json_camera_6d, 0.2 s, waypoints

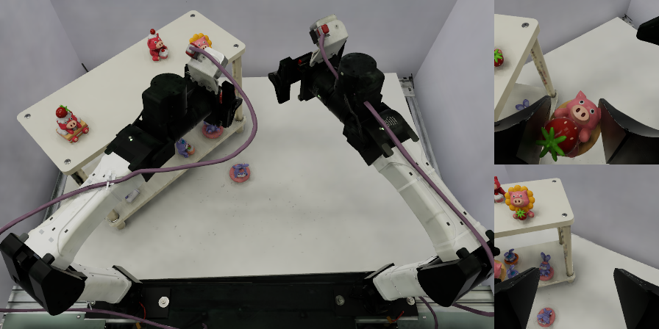R 92 -200 740, -50 -69 52, 86 -44 25, 82. L -43 -151 768, 56 -61 56, 82 49 -29, 54. Camera 952, 0 -51 -86
{"right": {"position": [0.092, -0.200, 0.740], "rotation": [-0.054, -0.573, -0.818, 0.862, -0.440, 0.251], "gripper": 0.082}, "left": {"position": [-0.043, -0.151, 0.768], "rotation": [0.100, -0.622, -0.776, 0.820, 0.494, -0.291], "gripper": 0.054}}

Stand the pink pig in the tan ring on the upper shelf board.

{"right": {"position": [0.092, -0.200, 0.740], "rotation": [-0.053, -0.572, -0.819, 0.862, -0.440, 0.251], "gripper": 0.083}, "left": {"position": [-0.105, -0.158, 0.744], "rotation": [0.120, -0.686, -0.718, 0.891, 0.393, -0.227], "gripper": 0.013}}
